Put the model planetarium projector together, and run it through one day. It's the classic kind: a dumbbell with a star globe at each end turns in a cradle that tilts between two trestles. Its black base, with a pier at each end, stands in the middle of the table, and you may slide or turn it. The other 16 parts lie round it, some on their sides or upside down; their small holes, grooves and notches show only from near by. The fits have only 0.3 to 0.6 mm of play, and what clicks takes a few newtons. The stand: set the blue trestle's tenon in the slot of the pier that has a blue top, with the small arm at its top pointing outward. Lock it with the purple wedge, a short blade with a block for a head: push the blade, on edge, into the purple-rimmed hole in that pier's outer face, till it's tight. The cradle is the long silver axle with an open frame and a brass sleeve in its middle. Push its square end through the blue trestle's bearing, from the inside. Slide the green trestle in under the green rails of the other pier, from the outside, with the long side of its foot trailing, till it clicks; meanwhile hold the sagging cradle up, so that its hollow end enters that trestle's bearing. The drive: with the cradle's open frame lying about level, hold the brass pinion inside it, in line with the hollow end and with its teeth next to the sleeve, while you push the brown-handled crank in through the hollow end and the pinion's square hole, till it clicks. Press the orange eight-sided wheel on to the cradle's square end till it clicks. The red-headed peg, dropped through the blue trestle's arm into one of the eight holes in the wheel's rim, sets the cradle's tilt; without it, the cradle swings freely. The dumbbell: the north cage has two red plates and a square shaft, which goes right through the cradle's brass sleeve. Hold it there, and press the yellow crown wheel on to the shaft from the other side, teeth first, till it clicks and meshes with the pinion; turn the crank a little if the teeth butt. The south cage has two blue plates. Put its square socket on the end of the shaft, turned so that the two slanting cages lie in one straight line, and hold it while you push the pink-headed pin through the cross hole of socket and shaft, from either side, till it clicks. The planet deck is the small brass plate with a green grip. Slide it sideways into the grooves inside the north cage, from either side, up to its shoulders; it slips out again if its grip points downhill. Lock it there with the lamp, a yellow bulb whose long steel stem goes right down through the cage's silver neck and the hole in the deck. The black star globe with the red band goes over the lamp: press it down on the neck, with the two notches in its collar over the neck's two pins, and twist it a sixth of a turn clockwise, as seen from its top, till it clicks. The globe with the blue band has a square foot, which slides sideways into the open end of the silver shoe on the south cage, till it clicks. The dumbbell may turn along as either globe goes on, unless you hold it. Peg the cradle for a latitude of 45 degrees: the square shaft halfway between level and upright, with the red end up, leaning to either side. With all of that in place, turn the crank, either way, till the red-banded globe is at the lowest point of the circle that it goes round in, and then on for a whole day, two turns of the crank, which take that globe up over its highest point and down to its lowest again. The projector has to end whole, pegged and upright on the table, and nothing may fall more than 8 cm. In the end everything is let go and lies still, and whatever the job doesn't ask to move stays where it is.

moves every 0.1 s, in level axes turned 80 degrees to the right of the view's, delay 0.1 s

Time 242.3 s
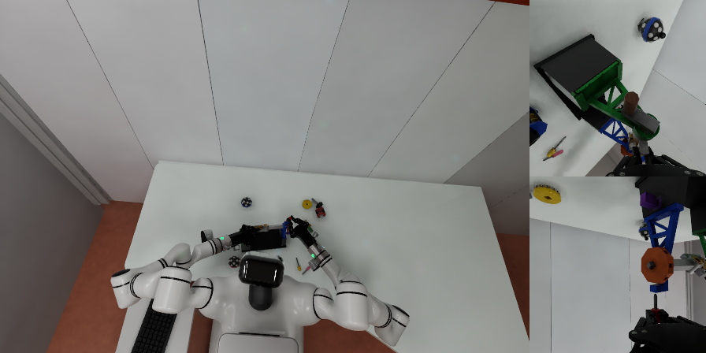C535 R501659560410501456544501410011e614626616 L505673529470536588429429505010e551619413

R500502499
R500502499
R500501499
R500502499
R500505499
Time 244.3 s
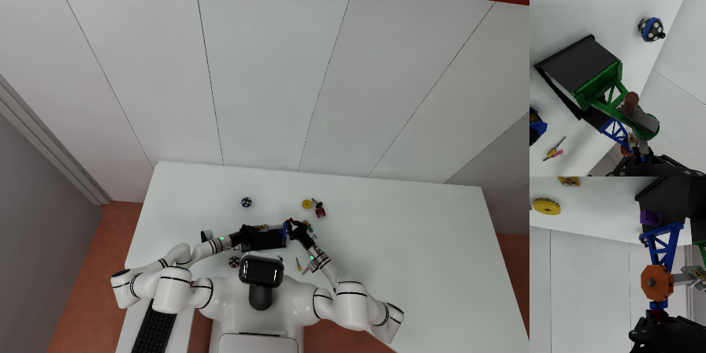C535 R501665560410501456544501410011e611628614 L505673529470536588429429505010e551619413

hold
R500499499499500500514 L500500500500500500514
R500499500499500500510 L500500500500500500510
R500500500500500500507 L500500500500500500507
hold
hold
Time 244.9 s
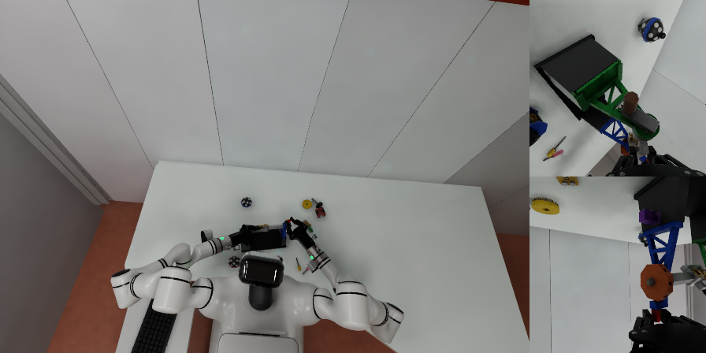C535 R501664560410500456544500410020e612627615 L505673529470536588429429505019e552618413

hold
R508500504 L501498496
R516500508 L503496491
R520497511504498497500 L503490488
R519492512507495494500 L503484487
R511492511512493492500 L503492484
R503495510515492491500 L503504481
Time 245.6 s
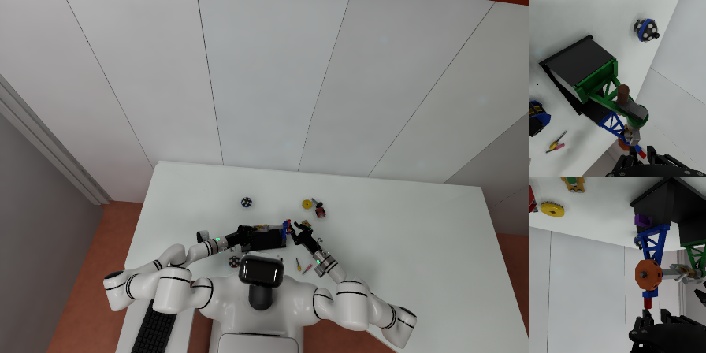C535 R508662563414511451550505413020e614617622 L507668524470535589430429505019e554615409

R499496507514491491500 L502505488
R498499506514490490500 L500502496e508503500
R497500506515490491500 Le506504501
R496502506515489492500
R496505506514488492500
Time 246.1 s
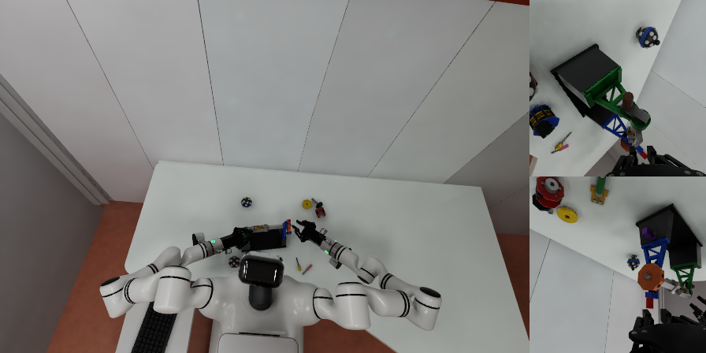C535 R508662565428538442566514426020e603597634 L508670521470536588429429505019e558615408

R493504507514488493500
R492506508514488493500
R491506507514487493500
R490506505513486494500
R489506503512485495500
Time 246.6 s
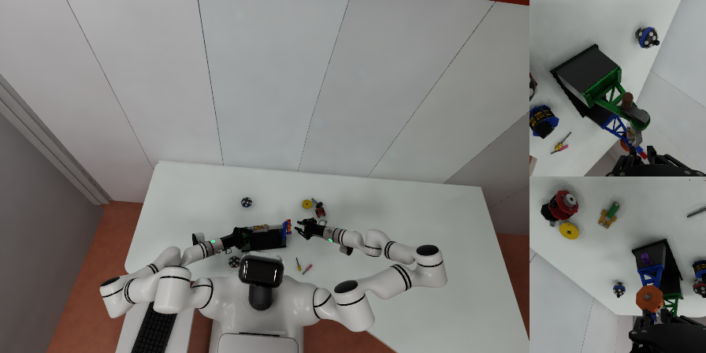C535 R507668569450562440583515446020e579576633 L508670521470536588429429505019e558615408

R491509501511485494500
R491511498510484494500
R493514497509484493500
R495516497509484493500e455496462
R497518496508483492500e457504459
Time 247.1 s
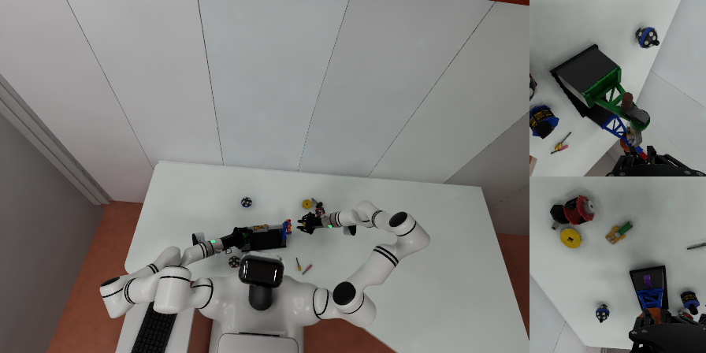C535 R505678572475579445595510472020e557569620 L508670521470536588429429505019e558615408

R495516493506485492500
R499512493504490495500
R502512494502494497500
R501512497502495497500
R502512497502496497500e488510483
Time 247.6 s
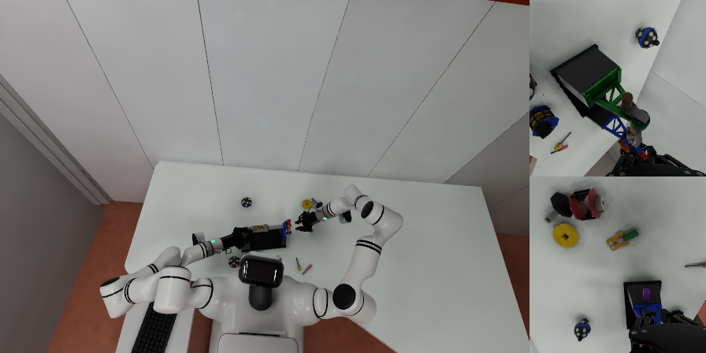C535 R503684571491585448599503488020e545573608 L508670521470536588429429505019e558615408

R502510496501497498500e490508484
R499506493500498499500
R500506496500498498500
R501506498501498498500
R502507498501498498500
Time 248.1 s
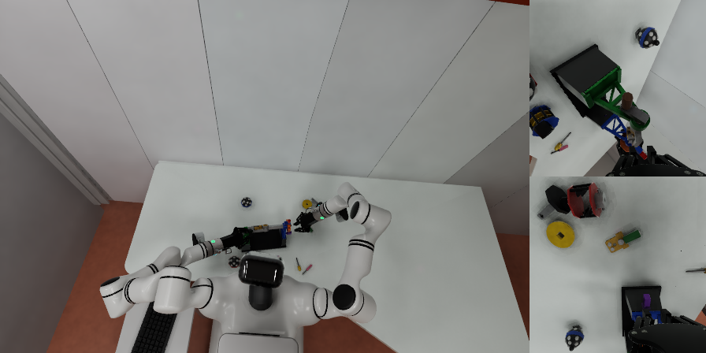C535 R503688570496586449600501492020e542577603 L508670521470536588429429505019e558615408

R501506498
R501503499
R502501500
R501500501
hold
